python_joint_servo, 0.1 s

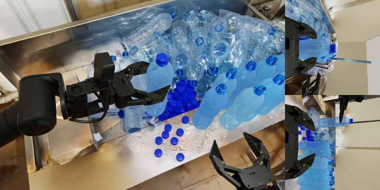R joints -27 -77 69 -120 -53 -26 -14, 465 -156 219, 81 59 -9, 59 -81 0, 95. L joints -19 54 -17 -135 66 36 11, 509 70 330, 74 -64 -20, -65 -76 0, 72. Camera 172 2 797, 47 19 -86, 38 -93 0
right.servo_j([-0.472, -1.336, 1.204, -2.094, -0.928, -0.460, -0.250])
right.gripper.move(0.095)
left.servo_j([-0.339, 0.934, -0.305, -2.357, 1.149, 0.628, 0.187])
left.gripper.move(0.072)

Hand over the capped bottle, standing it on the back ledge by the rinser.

right.servo_j([-0.463, -1.315, 1.215, -2.083, -0.913, -0.449, -0.279])
right.gripper.move(0.094)
left.servo_j([-0.310, 0.947, -0.268, -2.371, 1.160, 0.605, 0.213])
left.gripper.move(0.032)
